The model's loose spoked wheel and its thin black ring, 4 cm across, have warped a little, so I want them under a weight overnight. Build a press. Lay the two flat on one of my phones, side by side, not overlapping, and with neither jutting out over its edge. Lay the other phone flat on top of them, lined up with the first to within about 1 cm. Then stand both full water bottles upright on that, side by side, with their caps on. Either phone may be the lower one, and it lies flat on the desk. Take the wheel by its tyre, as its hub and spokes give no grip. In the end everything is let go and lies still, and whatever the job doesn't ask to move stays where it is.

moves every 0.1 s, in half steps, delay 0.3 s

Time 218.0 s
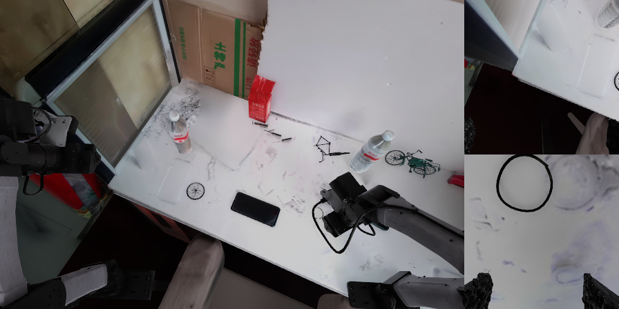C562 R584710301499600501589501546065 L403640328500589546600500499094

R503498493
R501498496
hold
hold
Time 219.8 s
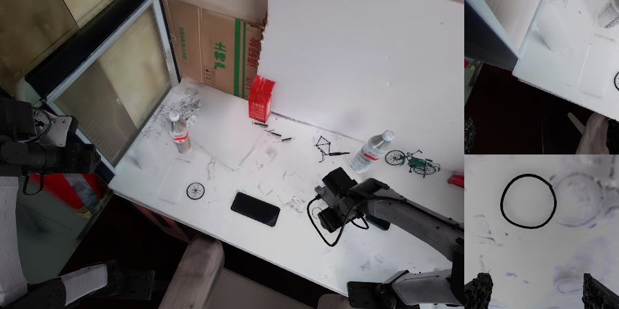C562 R580710307501600498588500547065 L403640328500589546600500499094

R479514527
R485518525
R486518523507500505500
R486520523507500505500
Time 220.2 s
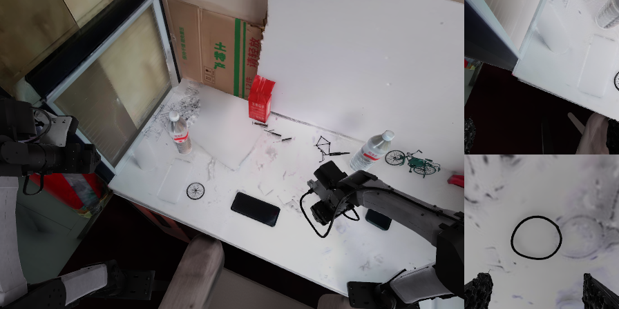C562 R577712310502600496587500549065 L403640328500589546600500499094

R488522521507500505500
R491526516
R492526514
R496528509
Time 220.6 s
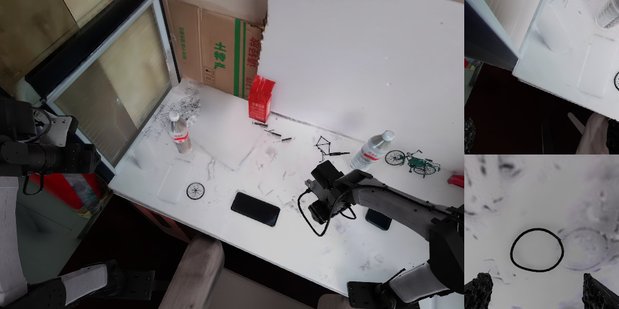C562 R576714311501600497587500549065 L403640328500589546600500499094

R495524507
R497518507
R495514507
R497514505
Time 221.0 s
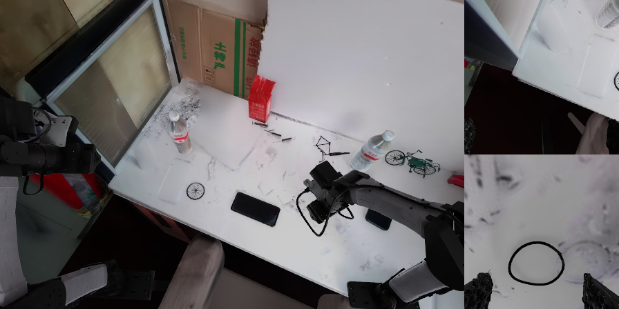C562 R576716312501600498587500549065 L403640328500589546600500499094

R497514505
R497514505
R496510503
R496506503
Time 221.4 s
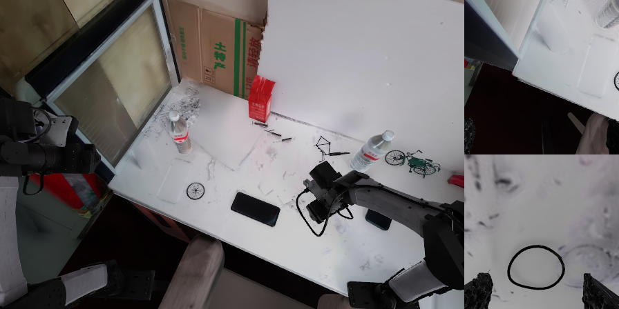C562 R575717312501600499587500549065 L403640328500589546600500499094

hold
hold
hold
hold
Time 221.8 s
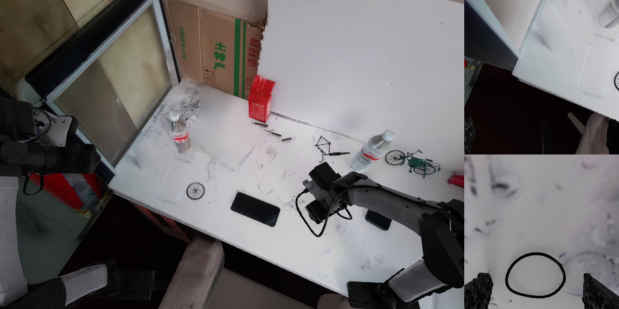C562 R575718313500600500587500549065 L403640328500589546600500499094

hold
R502508498
R502518498
R500516500
R502514498
R504508497498500498495
